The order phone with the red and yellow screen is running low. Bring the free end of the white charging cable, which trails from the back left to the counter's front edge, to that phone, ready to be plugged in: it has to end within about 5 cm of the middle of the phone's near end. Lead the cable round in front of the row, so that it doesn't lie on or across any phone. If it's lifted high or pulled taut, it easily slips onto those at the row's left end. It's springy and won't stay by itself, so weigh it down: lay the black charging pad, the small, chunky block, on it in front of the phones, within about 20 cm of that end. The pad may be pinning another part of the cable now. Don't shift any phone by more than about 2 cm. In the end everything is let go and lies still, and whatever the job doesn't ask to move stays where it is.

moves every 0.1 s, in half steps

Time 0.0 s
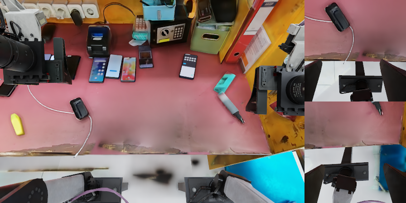C563 R575592292499587549600502498087 L434588309499587550600501500087

R479508506502498499500 L487510498496498499495
R457516511502496499500 L474520495489498499495
R436520515506494500500 L462530493485496500489
R429520515509498502500 L453538491483496499492
R431520514509502502500 L453536489483498499495
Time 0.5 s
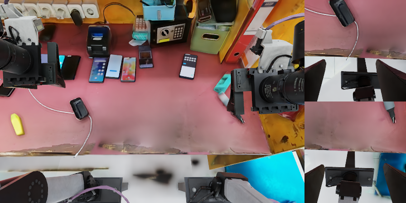C563 R563596295493586550600503509087 L429592308498590543600501504075

R433522514507504502500 L453536489483498499491
R432522516506506500500 L453536491482500497491
R432522518508506500500 L455536488482500497495
R433522520509506502500 L453536489482500497491
R433524520509506502500 L453536489482500497491
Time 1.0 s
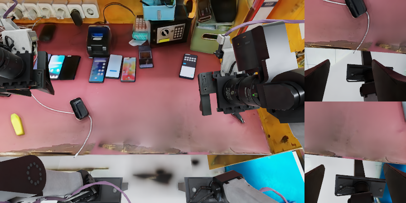C563 R546602299490584553599502516087 L419600306497595531600500507060

R432526523509506502500 L453536489482498497495
R430528523506504500500 L451538490482498497491
R430528525506504500500 L448536486483498499492
R430528525506502500500 L447536484481498499495
R430528525506502500500 L447536484481498499491
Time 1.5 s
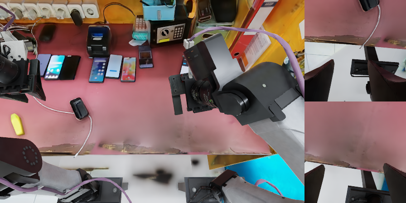C563 R529608303486582555598503521087 L410607305500598519599498510048

R430528523508502500500 L445536485481498499491
R428528524508500500500 L443534486483496499495
R430528523508500500500 L443530486484496501492
R428528524506500500500 L444526488484496503492
R427528522506498500500 L443522492486498502495
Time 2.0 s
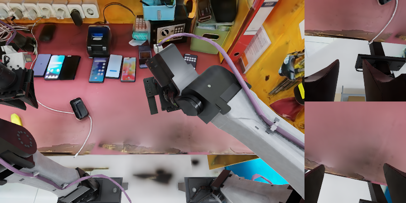C563 R513614307483580557596502527087 L401616302503600505599497514034

R425528522507498502500 L448514495489498503495
R425524522509498502500 L455510495493498504495
R425522520509498502500 L461506495495498504500
R421520522509496503500 L470498497
R418514525512496505500 L477494499
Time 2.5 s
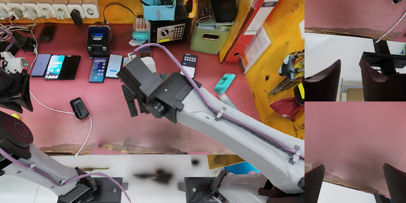C563 R497623310479579558594501533087 L396620301503600499599497516030

R416508527512496507500 L484492501
R414504526512496507500 L486490502
R413504524512496507500 L488494502
R411506524512494507500 L492498500
R411506523512494507500
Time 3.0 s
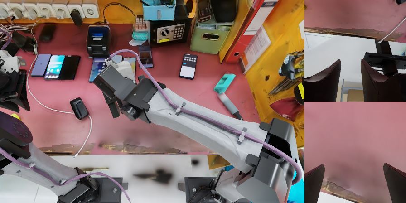C563 R480629313474576559592501539087 L394619301502600500599498515030

R411508523512494507500
R411506523512494507500
R410508521510494505500
R410508521510494505500
R408508521512492507500
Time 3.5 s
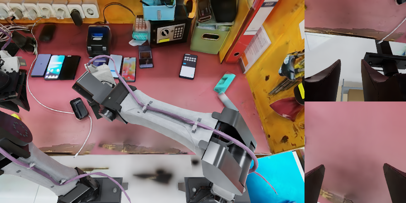C563 R463636316469574560590502544087 L394619301502600500599498515030

R408508519512492507500
R409510517512492505500
R409510517512492505500
R407510517512490507500
R407510517512490507500
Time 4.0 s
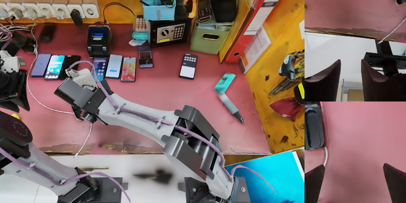C563 R446642318463570561586502550087 L394619301502600500599498515030

R409510517512490505500
R412512514510492505500
R422510513510492505500
R434506511509494503500
R447502510507494504500
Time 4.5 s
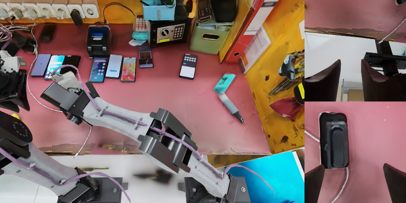C563 R431647320458567561583502556087 L394619301502600500599498515030

R454498507507496504500
R462498505507496502500
R466498504505498503500
R470500503505498503500
R472500504505498503500
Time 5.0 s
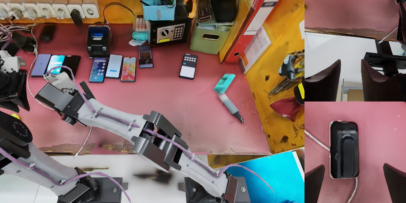C563 R425648320455566561582502557087 L394619301502600500599498515030

R474500504
R474500504
R478498502
R484496501
R487494500
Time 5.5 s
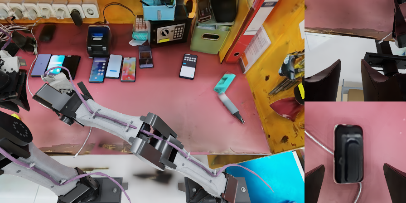C563 R423649321455566561581502558087 L394619301502600500599498515030

R488492502
R490492501
R490494501
R492498500
R496498501
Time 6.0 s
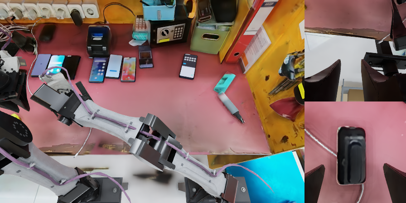C563 R421649321454565561581502558087 L394619301502600500599498515030

hold
hold
hold
R495514504501498502500
R492528507
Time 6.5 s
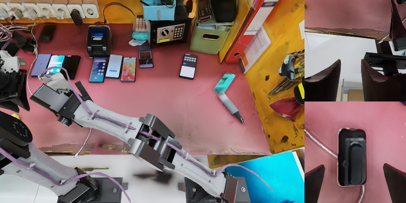C563 R420648321453563562581503558087 L394619301502600500599498515030

R492546507
R497564505496498493500
R499566504496498493500
R499546504
R495522506498498501494
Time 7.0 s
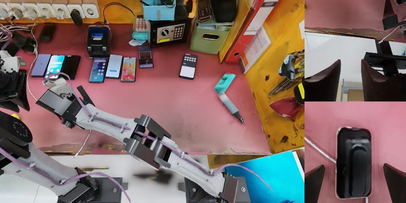C563 R419657322454564562581501559086 L394619301502600500599498515030

R495514506499498502494
R495520504
R497518503
R499522502
R499524502
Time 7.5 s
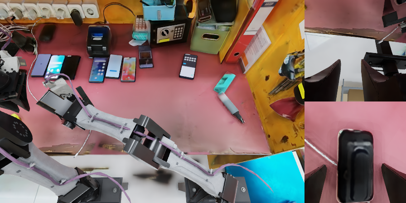C563 R418658322454563562581501559082 L394619301502600500599498515030

R497528503
R499522502498498499463
R499514502498498501463
R497504503499498502478
R497500503499498502490
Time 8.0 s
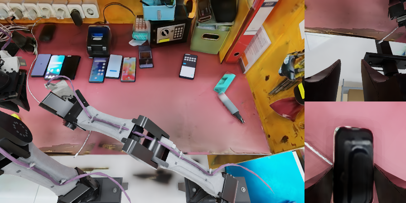C563 R418662322454564562581500559055 L394619301502600500599498515030

R499502502499498502490
R496500501499498502490
hold
R502504499
hold
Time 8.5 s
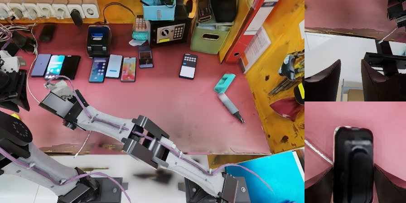C563 R417661322453564561580502560055 L394619301502600500599498515030

R502504499
R502504501
R502504501
R502504501
R504504501
R502504501
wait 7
R513480502
R524462503
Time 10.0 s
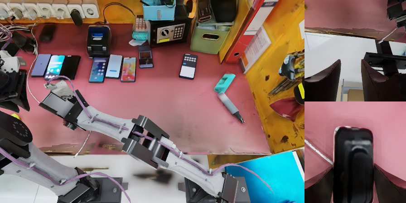C563 R417662322453564561580501560055 L394619301502600500599498515030

R548446507499496498490
R564430510501490502490
R564418510501486504490
R566418512502480508490
R564418510505474511490
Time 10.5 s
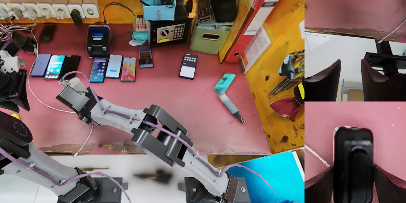C563 R433660324453568556577500564055 L394619301502600500599498515030

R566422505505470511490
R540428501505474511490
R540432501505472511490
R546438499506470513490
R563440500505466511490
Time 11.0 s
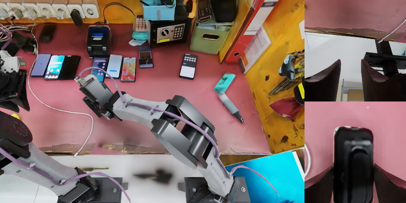C563 R448659326446569548568502574055 L394619301502600500599498515030

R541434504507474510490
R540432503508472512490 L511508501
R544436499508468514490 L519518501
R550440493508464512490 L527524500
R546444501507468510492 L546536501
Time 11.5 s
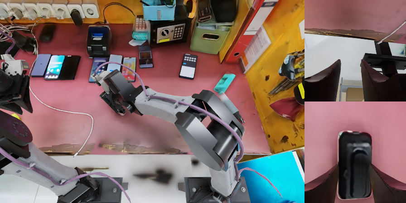C563 R462655328439568540557503582045 L395623301503600498599497517030

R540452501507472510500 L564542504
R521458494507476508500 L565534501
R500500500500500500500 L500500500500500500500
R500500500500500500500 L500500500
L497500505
